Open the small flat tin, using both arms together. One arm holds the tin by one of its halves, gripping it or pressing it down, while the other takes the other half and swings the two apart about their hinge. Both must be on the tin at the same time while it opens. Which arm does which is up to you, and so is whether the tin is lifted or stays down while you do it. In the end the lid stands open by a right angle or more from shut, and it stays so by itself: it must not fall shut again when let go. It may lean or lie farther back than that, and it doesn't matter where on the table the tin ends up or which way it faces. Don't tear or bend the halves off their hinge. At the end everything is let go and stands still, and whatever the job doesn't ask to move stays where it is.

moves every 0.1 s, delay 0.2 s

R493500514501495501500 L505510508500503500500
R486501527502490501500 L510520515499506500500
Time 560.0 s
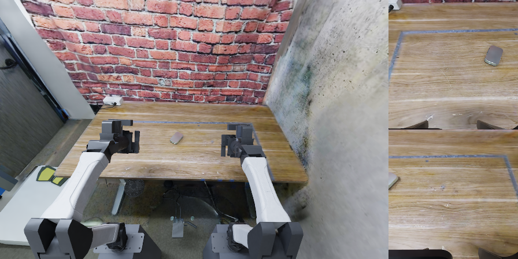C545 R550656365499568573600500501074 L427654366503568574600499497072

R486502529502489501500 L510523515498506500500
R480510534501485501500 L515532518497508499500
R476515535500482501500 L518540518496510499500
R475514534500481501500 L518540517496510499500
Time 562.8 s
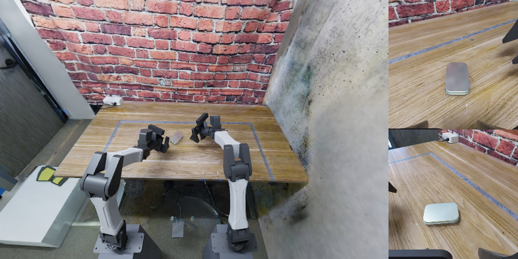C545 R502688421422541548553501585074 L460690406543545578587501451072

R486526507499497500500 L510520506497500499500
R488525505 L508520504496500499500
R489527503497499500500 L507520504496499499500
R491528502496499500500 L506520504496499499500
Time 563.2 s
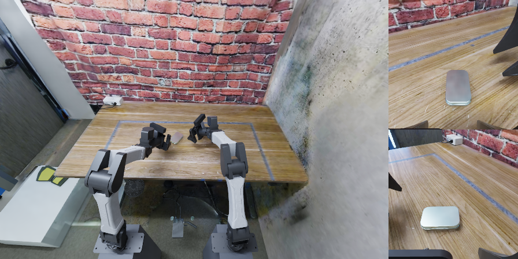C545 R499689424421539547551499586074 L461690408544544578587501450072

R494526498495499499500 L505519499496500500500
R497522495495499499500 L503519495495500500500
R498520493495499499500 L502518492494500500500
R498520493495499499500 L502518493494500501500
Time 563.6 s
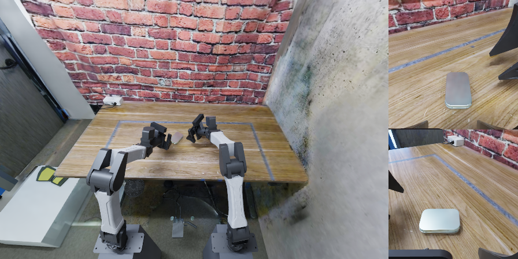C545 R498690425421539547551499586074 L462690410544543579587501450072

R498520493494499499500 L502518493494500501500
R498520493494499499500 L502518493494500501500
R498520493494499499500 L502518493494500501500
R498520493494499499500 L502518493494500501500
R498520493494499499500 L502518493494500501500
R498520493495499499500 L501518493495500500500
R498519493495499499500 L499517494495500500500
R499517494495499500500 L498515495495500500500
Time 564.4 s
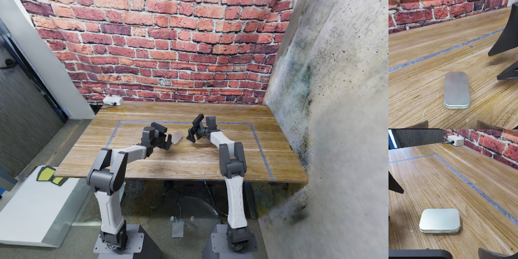C545 R498690424421539547550499586074 L463691409545544578586501450072

R499516494496499500500 L498512495496500500500
R500516494496499500500 L498511495496499500500
R500515495496499500500 L498511496497499500500
R500515495496499500500 L498511496497499500500
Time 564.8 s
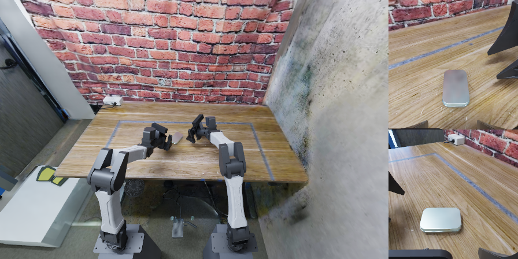C545 R498691424421539546550500586074 L463692409545545577586500450072

R500515495496499500500 L498511496497500500500
R499515494496499500500 L498511495497500500500
R500515495496499500500 L498511495497500500500
R500513495496499500500 L498511496497499500500
R499511495497499500500 L498511496497499500500
R499510495497499500500 L498511496497499500500
R500509495 L498511496497500500500
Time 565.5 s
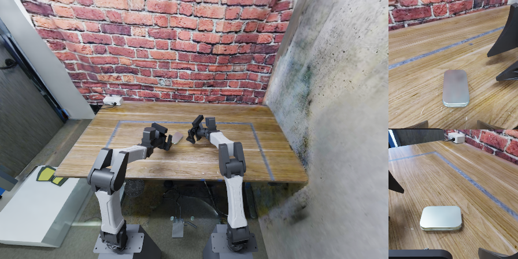C545 R498692424421540546550501586074 L463692409545545577586500450072

R500509495 L498511495497500500500
R499509495 L498510495497500500500
R499509495 L498509496497500500500
R499509496 L498509496
R499509496 L498509496
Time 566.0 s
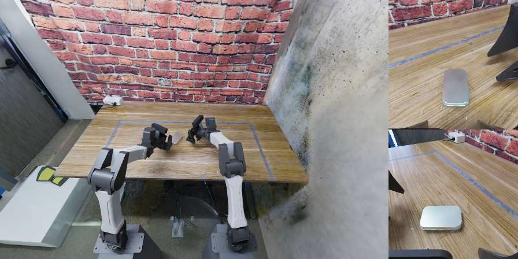C545 R498692424421540546550501586074 L463692409545545577586500450072

R499509495 L498509496
R500509496 L498509496
R500509495 L498508496
R500509495 L498507496
R500509496 L499505497
R499509495 L499504497
R499509496 L499504497
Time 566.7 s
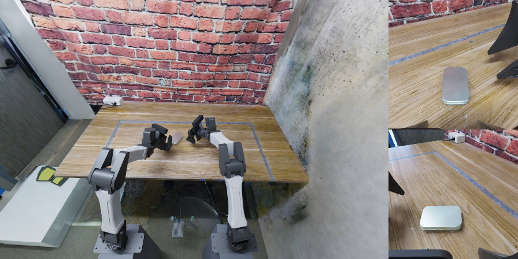C545 R498692424421540546550501586074 L463694408545546577587500450072

R499509495 L499504497
R500509495 L499504497
R500509496 L498504497
R499509496 L499504497
R499509496 L500502498
R500509496
R500509495
R496519498496499499477 L505509504500499500500
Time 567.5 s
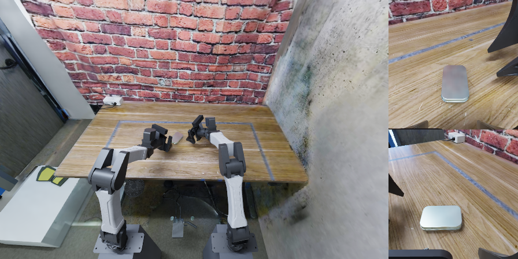C545 R498692424421540546550501586074 L463694408545547576587499450072

R493526501495498498477 L508515508
R491531502495498497488 L509519511500498500500
R491527501496498497509 L510509514503498500500
R492517503499499498474 L511493519507498499500
R492507508502500499476 L510484524509498499500
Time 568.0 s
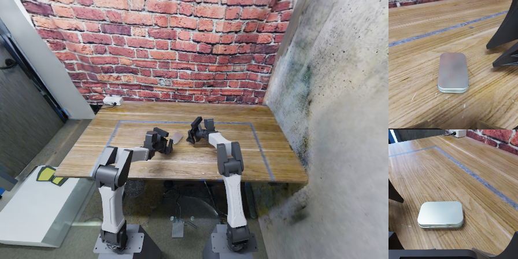C545 R496700424420543542549505587051 L464705406544554572587496450072

R494502511504501500489 L508486524509498499500
R494501512504501500509 L507487523508498499500
R495502512504502500500 L506488520508498499500
R494502512504502500482 L505488518507498500500
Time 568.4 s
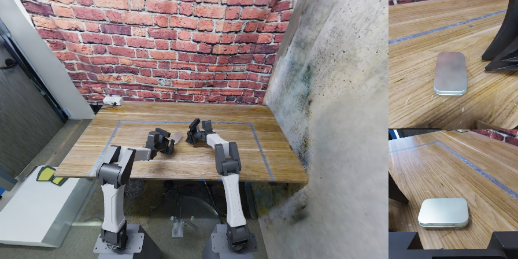C545 R493703424420544541548505588028 L466705408545552573587496450072

R494502511503502500482 L505489516507499500500
R494501511503502500493 L505489515506499500500
R496500510503502500508 L504489515506499500500
R498499509503502500500 L504489514506499500500
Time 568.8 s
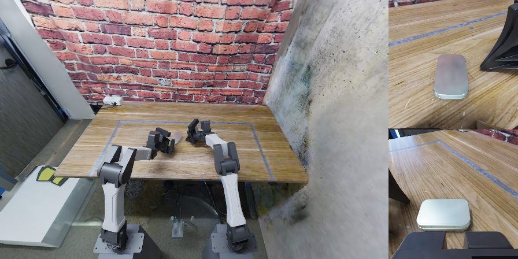C545 R491704425419543540547505588011 L466705410545551574587496450072

R500499509503503500500 L504489513506499500500
R500499509503503500500 L504489513506499500500
R500499509503503500500 L504489513506499500500
R500499508503503500500 L504489513506499500500
R500499508503503500500 L504489513506499500500
R501500508502503500500 L503489512505499500500
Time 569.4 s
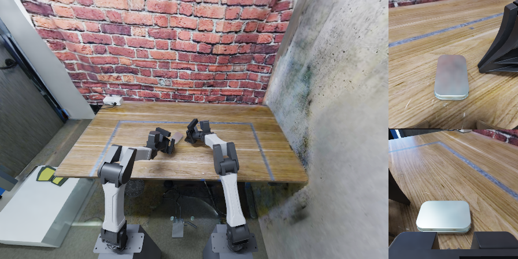C545 R491704425419543540546504588010 L466705410545551574587496450072

R501500508502503500500 L502490509505499500500
R501500508502503500500 L500490507504499500500
R501500507502503500500 L500491506504499500500
R501500507502503500500 L500491505503500500500
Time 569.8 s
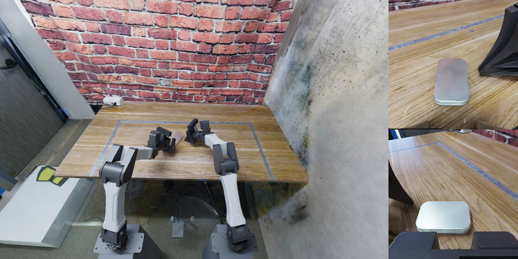C545 R491704426419543540547504588010 L467704412544550575587498451072

R500500507502503500500 L500491505503500500500
R501500508502503500500 L500491505503500500500
R501500508502503499500 L501491505503500500500
R501500508503503499500 L500491505
R501500508503503499500 L500491505
R500500507502502500500 L500491504
R500500507502502500500 L500491504
R500500507502502500500 L500491504
R500500507502502500500 L500491504
R501500507502502500500 L500491504
R500500507503502500500 L500491504
R500500506502502500500 L500492504
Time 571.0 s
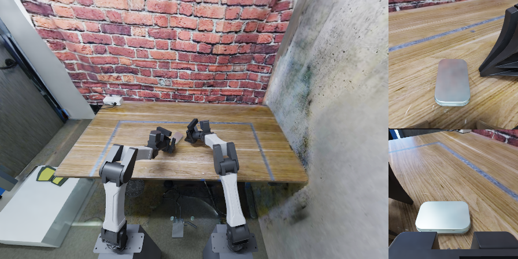C545 R491704426419543541547504588010 L467704412544550575587498451072

R501499506502502500500 L500492504
R501500505 L500493503
R501500505 L500493503
R501500505 L500493503
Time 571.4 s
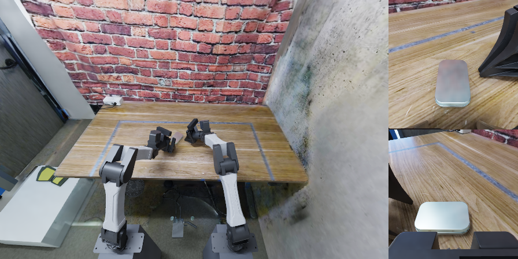C545 R491704426419542541547504588010 L467704412544549576587498451072

R501500505 L500493503
R501500505 L500493503
R501500505 L500494503
R501500504 L500494502
R501501504 L500494502
R501500504 L500495502
R501500504 L500495502
R501500504 L500495502
R501500504 L500495502
R501500504 L500495502
R498502509503503500500 L504495509503500499500
R496504514504504500500 L508495516504500499500
R493504514504504500500 L512496521505500498500
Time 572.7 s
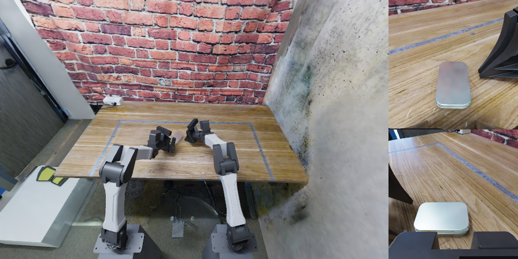C545 R491704427420542542548503588010 L467703413544548576587498451072

R493502511503503500500 L512501519503500498500
R493501507 L510506514501500498500
R495502504 L506508508
R497501503 L504507506500499498500
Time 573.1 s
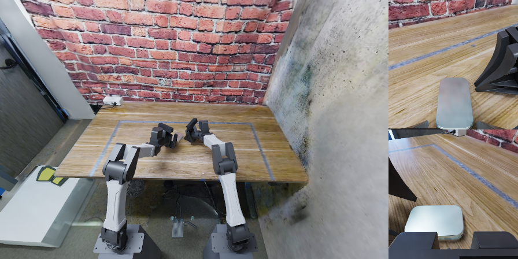C545 R489705430421541545550501587010 L471700420545542579587501450072

R499502502 L504505506
R499501502 L505505507
R499501502 L506504507500499498500
R499501502 L505506504
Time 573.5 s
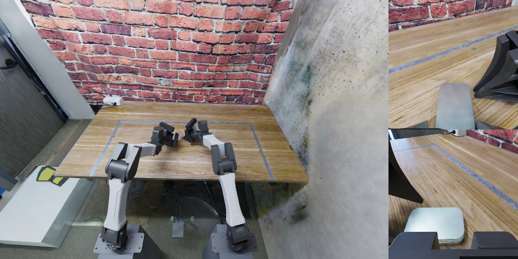C545 R488705430421541545550501587010 L472700424545540580587501450072

R499501499500499501500 L504509502
R499501496499498501500 L503512502497500498500
R499501495 L502511501497499498500
R499501495 L501510500497500498500
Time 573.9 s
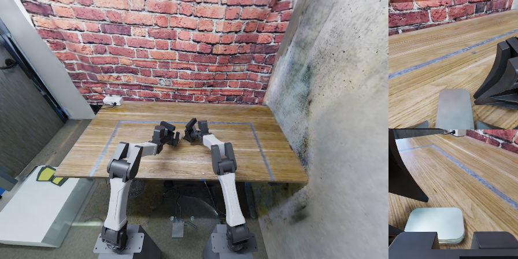C545 R488705430421540545550501587010 L473700425545539580587501450072

R499501495 L501508498
R499501495 L501508498
R499501495 L501508498
R499501495 L501508498
R499501496 L501508498
R499502496 L501508498
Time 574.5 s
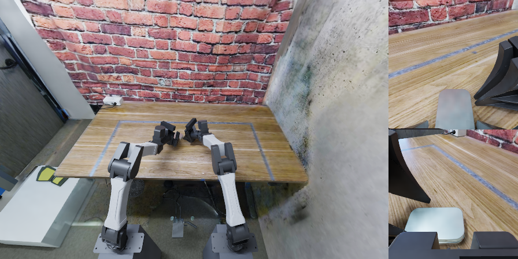C545 R488705430420540545550501587010 L473700425545539580587501451072

R500502497 L501507499
R500502497 L500505499
R500502497 L500502499
R500502497
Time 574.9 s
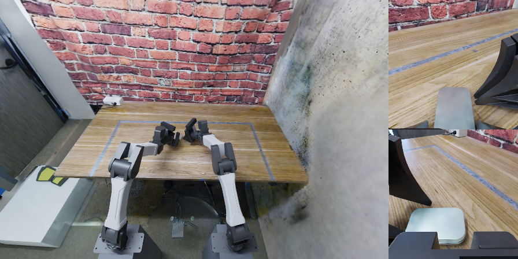C545 R488705430420540545549501587010 L473702425545540580587499451072

R500502497
R500502497
R501502497
R501502498
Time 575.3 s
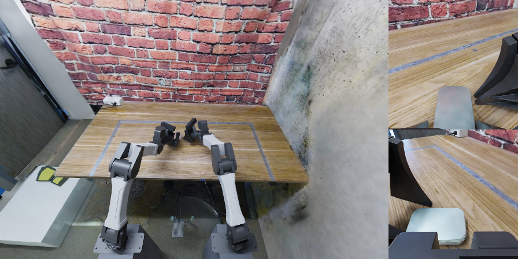C545 R488705430420540544549501587010 L473702425545540580587499451072

R501501498
R501501498
R501501498
R501501498
R501501498
R501501498
R501501498
R501501498
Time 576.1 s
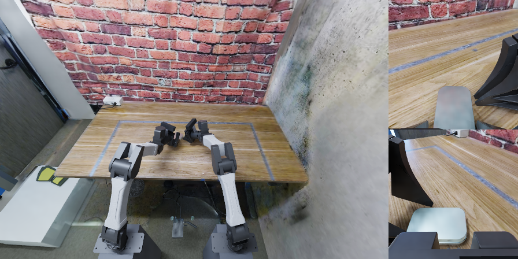C545 R488705429419539544548501588010 L473702425545540580587499451072

R501501499
R497500503500501500500 L500500499500500500495
R493498507501502501500 L500500499500500500495
R491504505499502500500 L500502499500500501492
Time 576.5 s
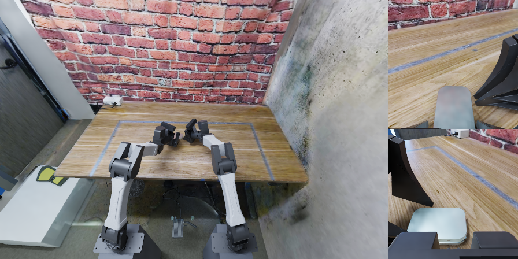C545 R488705429419539544548501588010 L473702425545540580587499451071

R489510504496502499500 L499503498499500501492
R488514504495502499500 L503506495498501500495
R489517503495502498500 L507508492497503500492
R490519500494502498500 L513510488496505499495
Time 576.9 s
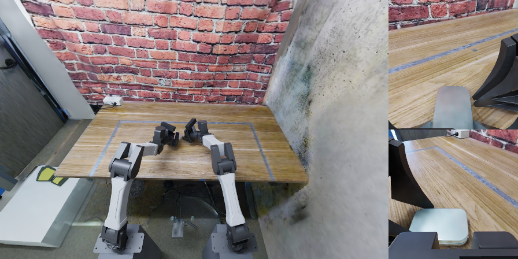C545 R486705430419539543548502588010 L473702425545540580587499451062

R490520499495502498500 L520512483494508498495
R488519499496501498500 L526513479493510498506
R486517500497500498500 L532513475493513497500
R485516500497500498500 L533516471489515494500
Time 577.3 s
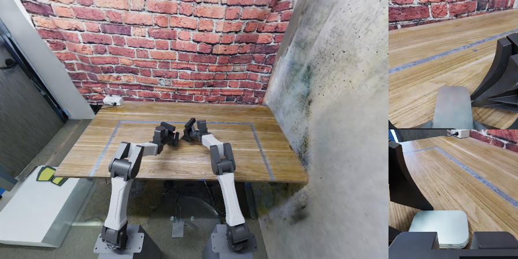C545 R486705430419539543548503588010 L474702425546540579587499451062

R484515500 L535518465485517491500
R484515500 L534516464480516485500
R484515500 L533515464476516481500
R484515500 L532513464473515477500
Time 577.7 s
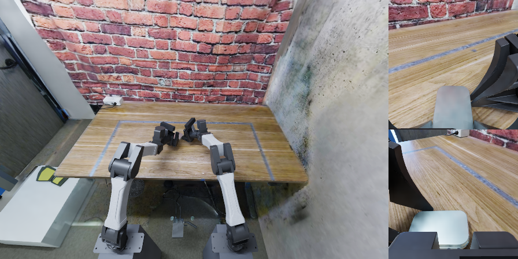C545 R486705430419540543548504588010 L473702425548540579587495450062

R484515500 L531512465471515475500
R484515500 L530513465470514473500
R484515500 L529513465470514472500
R484515500 L528509467472514472500
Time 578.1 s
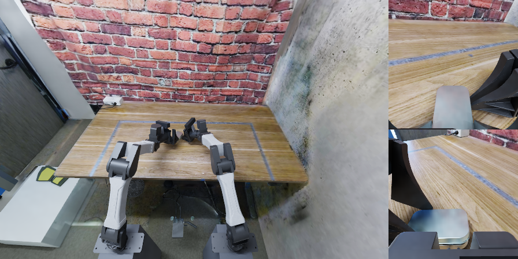C545 R486705430419540543548504588010 L473699425556538573583471452062

R484515500 L528504470474514471500
R484515500 L527504471474514471500
R484515500 L526504471475514471500
R485515499 L527504471476514473500
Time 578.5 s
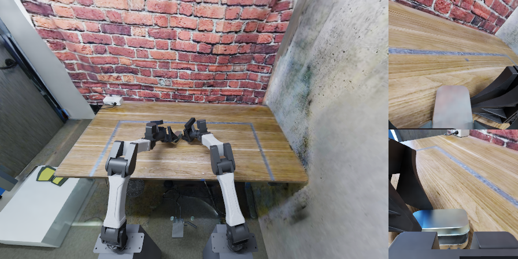C545 R485705430419540542548505588010 L471698426564534569573446459062

R486515498 L528504471478515475500
R490514499 L519504481485510483500
R493513500499501499500 L510503490492505490500
R500499499503500499500 L506501495496503495500
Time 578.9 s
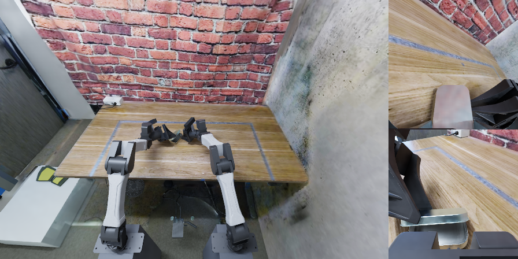C545 R485705431419540542548504588010 L469697426570528566560427467062

R507486499506500500500 L501499500500501497500
R510480499508499500500 L498498503501500498500
R515470497505500498500 L499499502
R520461495501501495500 L500500502
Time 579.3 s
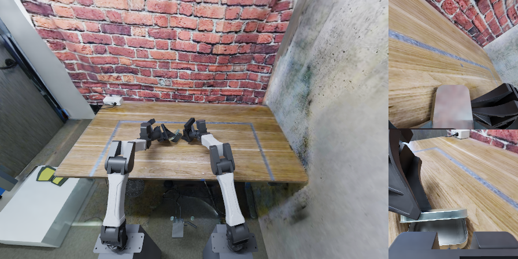C545 R485705430418538544548502588010 L469697426570527566558425469062

R522447495500502493509 L501500502
R522434496500502491508 L501500502
R517429502503502492514 L500501502
R512430505506502493507 L500501502
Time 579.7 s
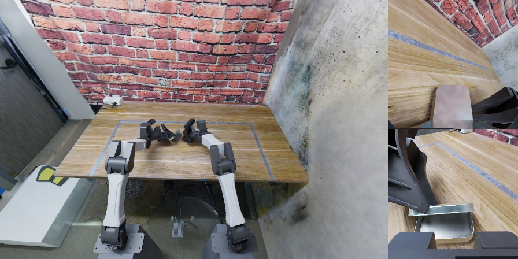C545 R486703426420546539547506588020 L469696426570527566558424469062

R503446501509501502506 L501501502
R497464498511501510500 L501501502
R496480501509501510500 L501501503
R495482509509501508500 L501501503
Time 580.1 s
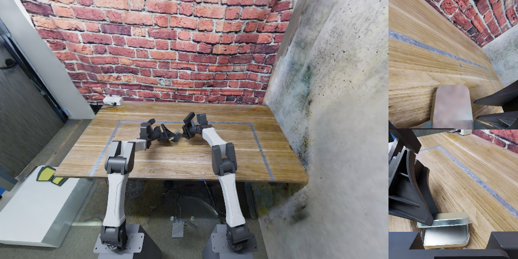C545 R487694426421546540547504588029 L469696426571527566558424469062

R494475516510501506500 L501501503
R495478516509500505500 L501500504
R497485514507500504500 L501500504502499500500
R498490513505500503500 L502500503
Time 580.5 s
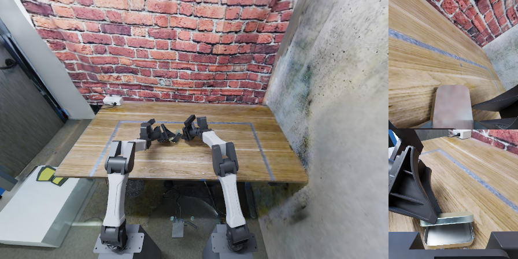C545 R485695426420542542548505587029 L470697426571527566557424469062

R499493514505500503500 L501500503
R498494513505500502500 L500501503
R498492513505500502500 L500501503
R499488512505500502500 L500501503
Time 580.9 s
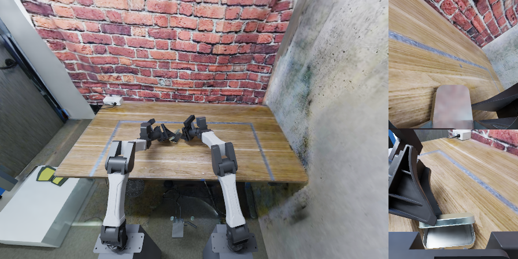C545 R485698426420542542548505587029 L470696426571526566557424469062

R500485512506501502500 L500501503
R501484511506501502500 L500501503
R502484511505501502500 L500501503
R502484511505501502500 L500501503
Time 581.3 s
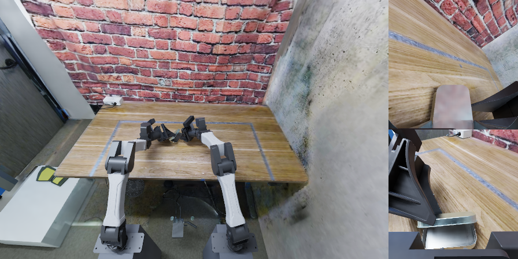C545 R484699427419542542548505588029 L470696427571526566557424469062

R502484511505501502500 L500501503
R502484511505501502500 L500500502
R502484511505501502500
R502484511505501502500
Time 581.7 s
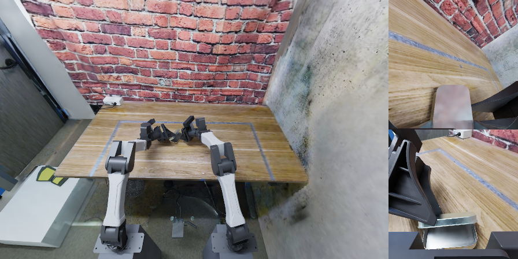C545 R484699427419542542548505588029 L470697427571526566557424468062

R502487509505501502500
R503492507504501501500
R503497504
R503498502
